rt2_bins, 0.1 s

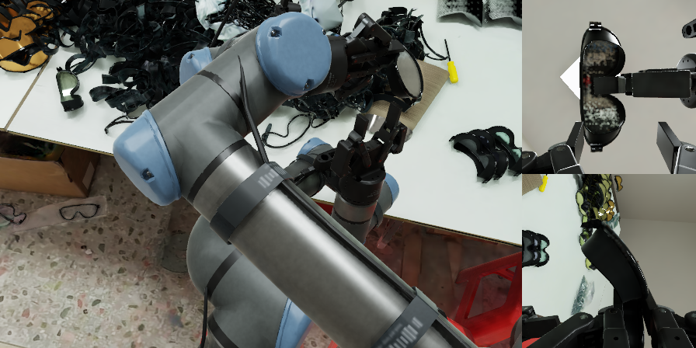R 561 -198 498, 49 -83 -28, 22 -20 95, 19. L 505 -195 425, 32 -1 95, -54 82 20, 65. Camera 74 -30 997, 48 2 -88, 6 -100 1

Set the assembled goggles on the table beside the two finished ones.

0 136 110 120 139 135 127 255 127 136 126 135 130 128 68
